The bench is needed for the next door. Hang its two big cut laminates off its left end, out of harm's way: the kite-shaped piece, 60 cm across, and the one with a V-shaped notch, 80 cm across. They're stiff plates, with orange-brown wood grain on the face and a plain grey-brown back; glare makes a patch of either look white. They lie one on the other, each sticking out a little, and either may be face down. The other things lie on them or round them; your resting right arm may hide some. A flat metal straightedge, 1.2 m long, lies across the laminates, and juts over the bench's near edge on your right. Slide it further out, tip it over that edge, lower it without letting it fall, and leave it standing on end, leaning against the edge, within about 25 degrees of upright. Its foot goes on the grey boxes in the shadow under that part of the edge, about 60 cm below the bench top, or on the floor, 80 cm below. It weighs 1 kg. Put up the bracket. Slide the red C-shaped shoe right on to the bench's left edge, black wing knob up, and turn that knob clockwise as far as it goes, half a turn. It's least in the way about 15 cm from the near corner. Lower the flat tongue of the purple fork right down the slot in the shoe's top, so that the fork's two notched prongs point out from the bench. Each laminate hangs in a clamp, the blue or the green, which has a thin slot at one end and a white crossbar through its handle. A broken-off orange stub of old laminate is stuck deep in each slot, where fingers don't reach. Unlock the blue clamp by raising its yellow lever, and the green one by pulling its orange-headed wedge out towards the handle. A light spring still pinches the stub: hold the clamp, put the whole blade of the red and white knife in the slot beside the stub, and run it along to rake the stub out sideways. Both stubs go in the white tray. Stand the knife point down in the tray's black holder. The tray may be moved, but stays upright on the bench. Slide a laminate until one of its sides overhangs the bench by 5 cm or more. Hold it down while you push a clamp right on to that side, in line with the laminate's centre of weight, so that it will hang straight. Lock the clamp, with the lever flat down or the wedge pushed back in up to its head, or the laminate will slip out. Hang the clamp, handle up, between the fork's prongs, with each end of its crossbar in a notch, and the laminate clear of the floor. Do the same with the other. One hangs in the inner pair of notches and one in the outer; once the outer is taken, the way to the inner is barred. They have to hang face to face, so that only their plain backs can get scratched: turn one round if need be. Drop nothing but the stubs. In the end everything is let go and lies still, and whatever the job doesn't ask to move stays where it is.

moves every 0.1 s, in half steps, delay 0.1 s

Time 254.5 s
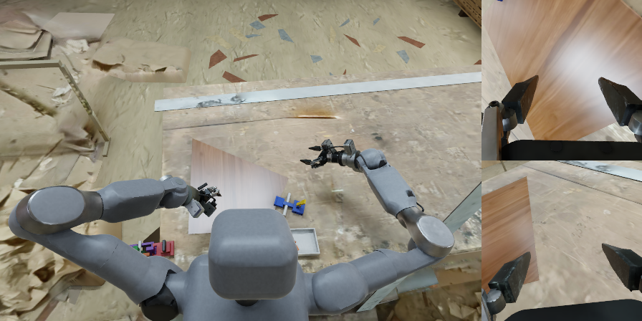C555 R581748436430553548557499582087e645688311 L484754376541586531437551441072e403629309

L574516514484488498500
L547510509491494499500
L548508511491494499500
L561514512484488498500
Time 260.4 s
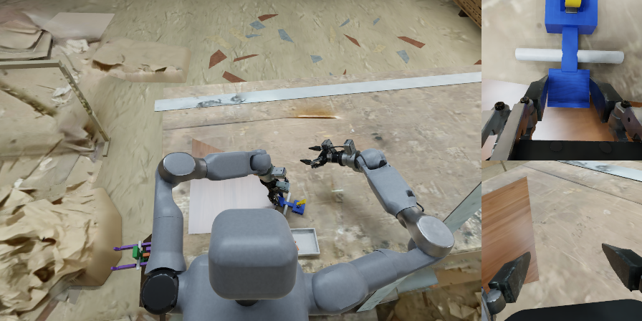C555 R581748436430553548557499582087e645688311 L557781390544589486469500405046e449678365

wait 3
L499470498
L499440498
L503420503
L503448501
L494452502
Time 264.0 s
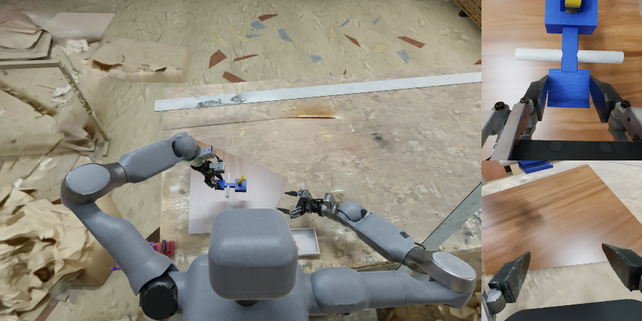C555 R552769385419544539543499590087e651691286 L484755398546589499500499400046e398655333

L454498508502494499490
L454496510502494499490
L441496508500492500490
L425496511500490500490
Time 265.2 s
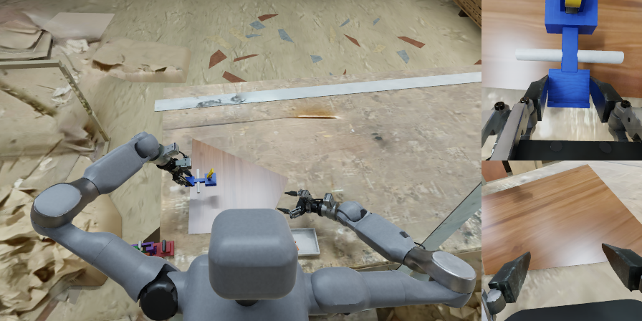C555 R552769385419544539543499590087e651691286 L450755401546589506515499401046e385659317

L451496511500494500490
L451496511502494499490
L437494510502492499490
L421496512501488502490
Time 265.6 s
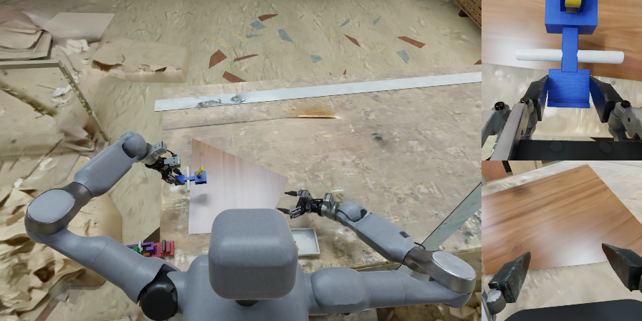C555 R552769385419544539543499590087e651691286 L438754403546588509520499402046e383661314

L451496511501494502490
L452496510502494499490
L437496510500492500490
L420498510500488500490
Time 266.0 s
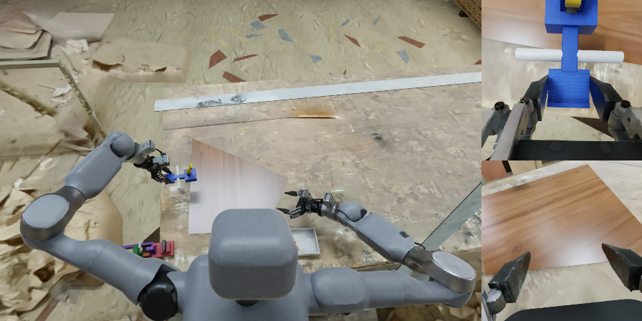C555 R552769385419544539543499590087e651691286 L427754404545589511524499403046e381662311

L450496509502492499490
L450496509500494500490e500496496
L437494510500494500490e501494497
L418494515501488502490
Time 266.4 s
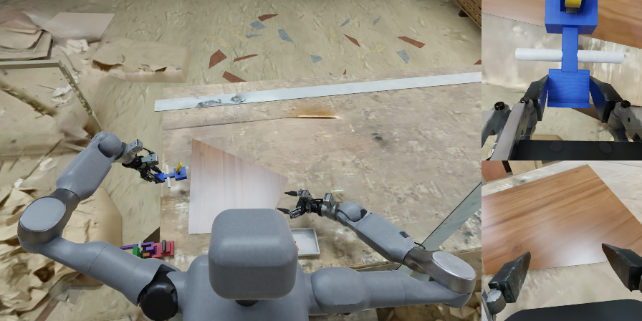C555 R552769385419544539543499590087e651691286 L416754405545589513529499404046e380663309

L448496510501492502490
L450496509502494499490
L438498507500492500490
L425498511500488500490
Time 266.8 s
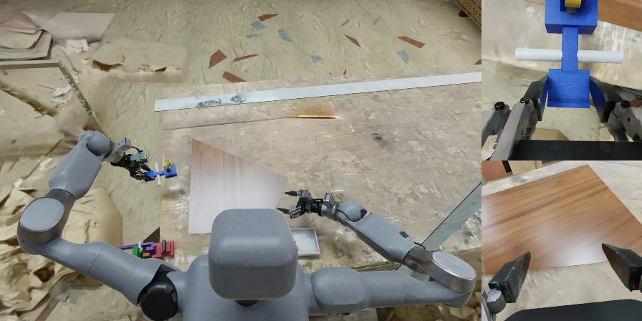C555 R552769385419544539543499590087e651691286 L404753407544589515534500406046e380664309

L449498507500494500490
L457498506500494500490
L461498505
L462496507502494499490e506490509
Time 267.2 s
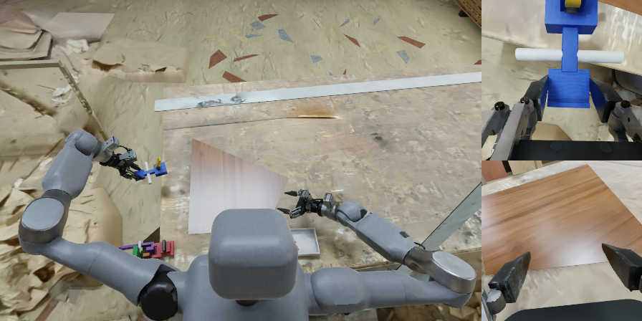C555 R552769385419544539543499590087e651691286 L395753407543589517537499407046e380664309

L468498506e507488508
L471498503
L478496504501498502490
L483498505500496500490
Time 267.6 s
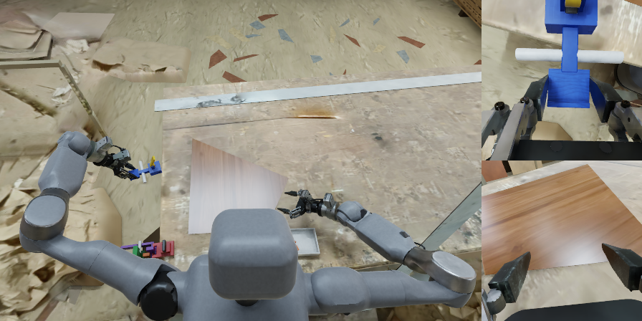C555 R552769385419544539543499590087e651691286 L390753408543589518539500408046e380664310

L484498504
L482498503
L483496505
L489496504
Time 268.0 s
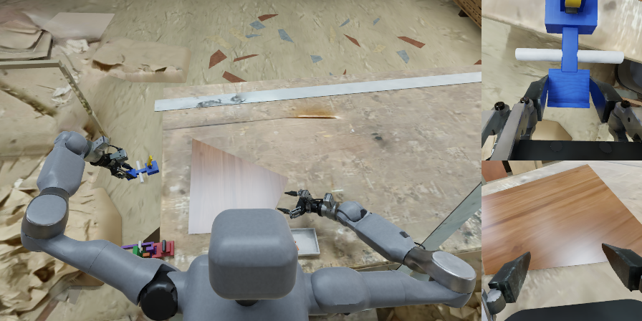C555 R552769385419544539543499590087e651691286 L387753408543589518541499409046e381664311

L497496503
L501496504e505490502
L501496504e505490502
L496498501
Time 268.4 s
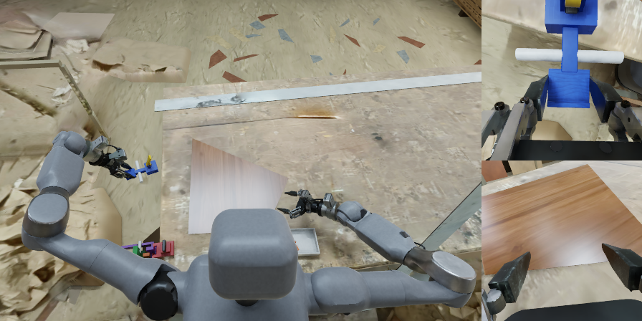C555 R552769385419544539543499590087e651691286 L387753409543588518540499409046e381663312

L496498501
L497496503
L499496503
L499496503
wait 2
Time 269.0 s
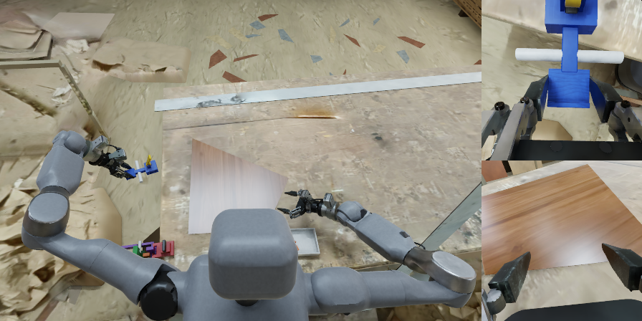C555 R552769385419544539543499590087e651691286 L387752409543588519541500409046e381663312

hold
R501522497
R503540497
R504538494
R503532497
R502530499
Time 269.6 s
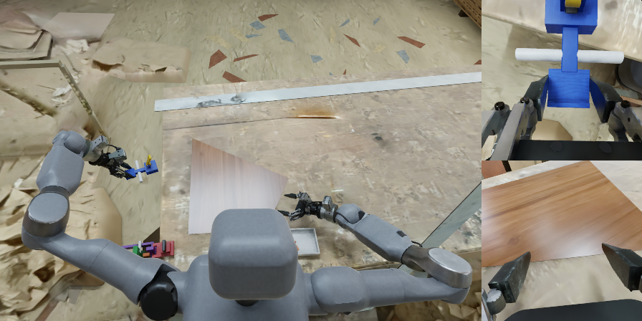C555 R553775385419544539543499590087e651691289 L387752409543588519541500409046e381663312

R501530497
R501524497
R501518497
R502516499
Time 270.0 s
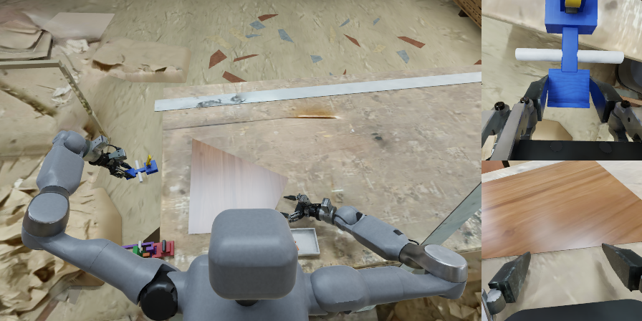C555 R553780385419544539543499590087e650692292 L387752409543588519541500409046e381663312

R502516499
R502516499
R501518497
R499510498
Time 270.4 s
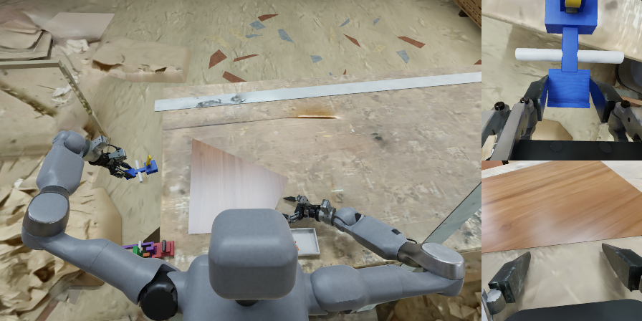C555 R553783385419544539543499590087e650693293 L386752409543588519541500409046e381663312

R499504498
hold
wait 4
R493500503
R485500506
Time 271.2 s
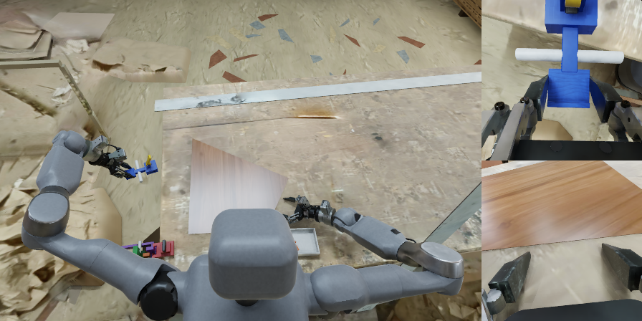C555 R553783385419544539543499590087e650693294 L386752409543588519541500409046e381663312

R482500509
R482500509
R483500511
R485500512500498500500
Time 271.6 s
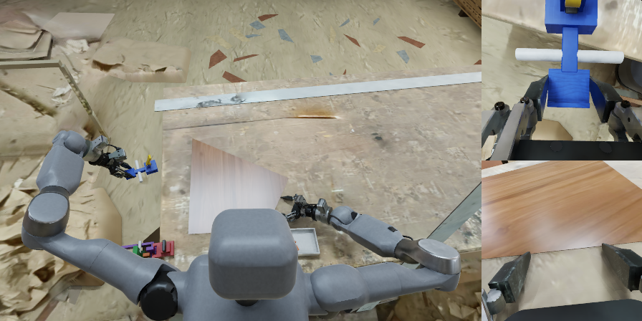C555 R549783387419544539543499590087e649694297 L386752409543588519541500409046e381663312

R484500515500496500500
R486500519
R484500519500496500500
R482500520
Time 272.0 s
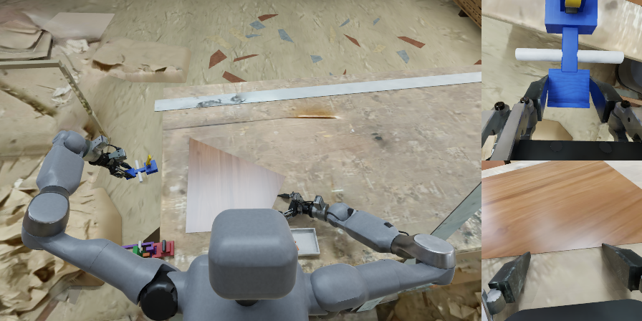C555 R546783390418544537541500591087e648695302 L386752409543588519541500409046e381663312

R482500520499496498500
R482500520
R482500520500496500500
R481500518
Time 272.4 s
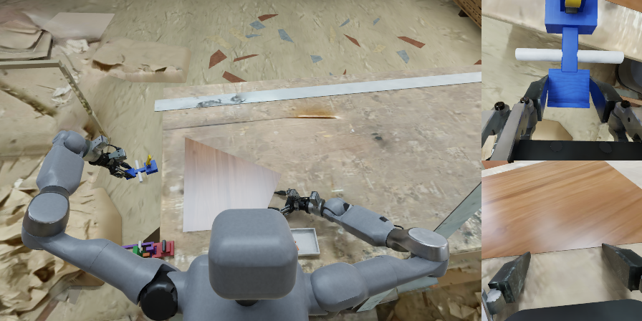C555 R542783394418545535539500592087e646696307 L386752409543588519541500409046e381663312

R481500518500496500500
R481500518
R481500518500496500500
R481500518
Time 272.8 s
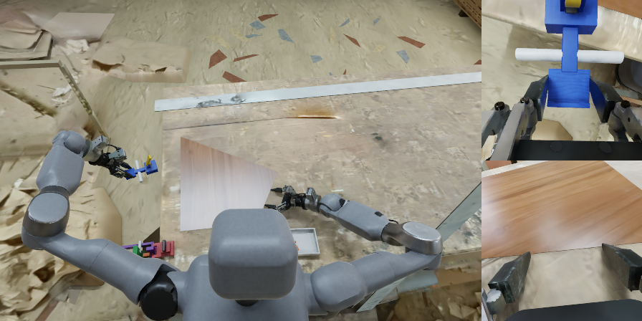C555 R538783397417544533536500593087e645697312 L386752409543588519541500409046e381663312

R481500518500496500500
R481500518500494500500
R480500519
R480500519500496500500
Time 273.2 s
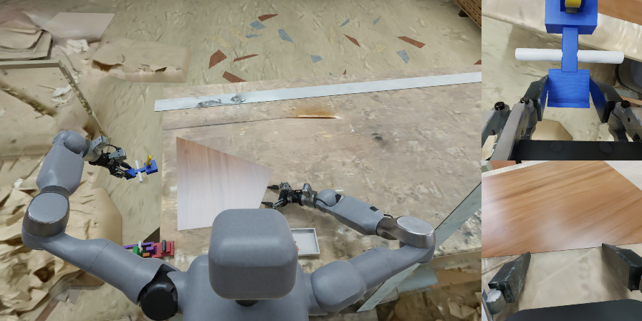C555 R534783401416544530534500594087e642698317 L386752409543588519541500409046e381663312

R481500516
R481500518500496500500e490514517
R480500519
R479500517500496500500
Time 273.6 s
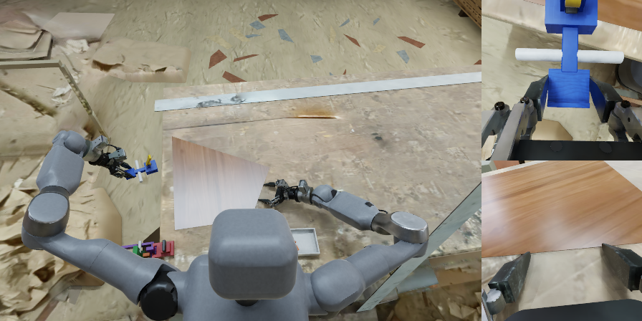C555 R530783404415544528531500595087e640699321 L386752409543588519541500409046e381663312

R480500514
R484500513
R487500511500498500500
R489500511
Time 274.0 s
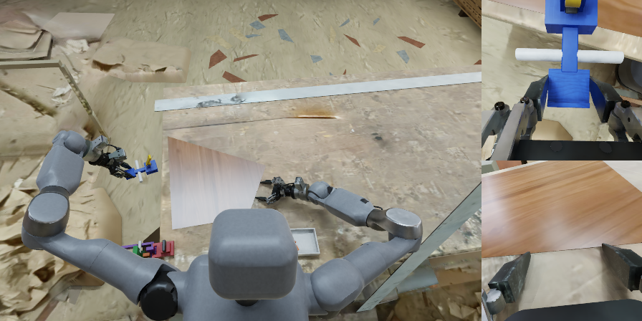C555 R527783406414544527529500596087e638701325 L386752409543588519541500409046e381663312

R489500511500498500500
R488500509
R490500508500498500500
R495500504
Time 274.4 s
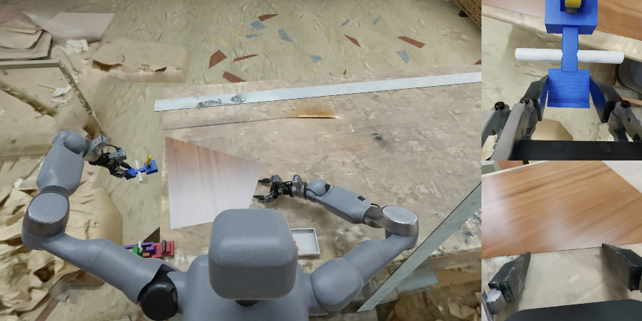C555 R525783408414544526528500596087e636701327 L386752409543588519541500409046e381663312

hold
hold
hold
R494500502500502500500
R487500505500506500500
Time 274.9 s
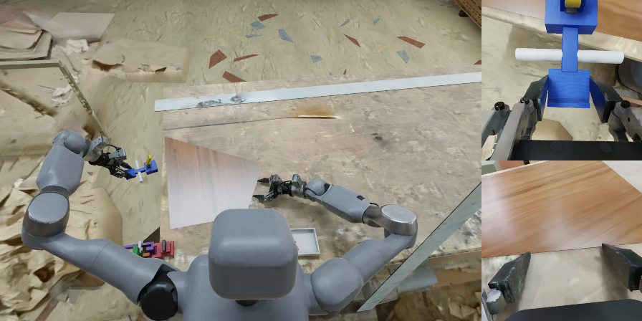C555 R524783409414544526529499596087e636701328 L386752409543588519541500409046e381663312

R481500506
R477500501
R474500506
R473500508
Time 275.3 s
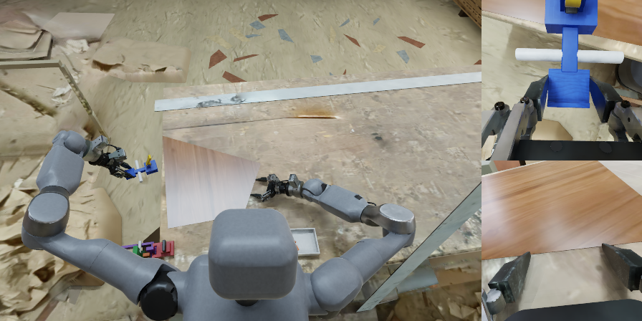C555 R520783410415544528530500595087e634702329 L386752409543588519541500409046e381663312

R474500510500498500500
R477500511
R475500514500496500500
R476500516
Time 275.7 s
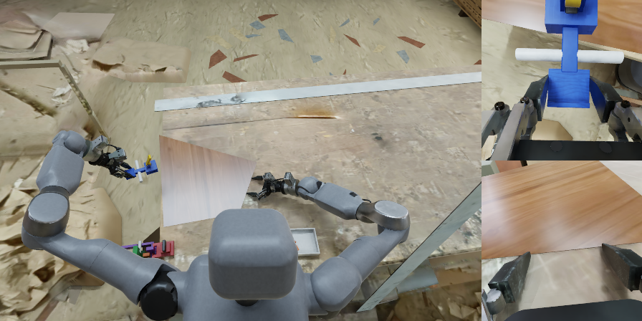C555 R515783412414544526529500596087e631703333 L386752409543588519541500409046e381663312

R477500518500496500500
R478500515
R479500517500496500500
R479500517
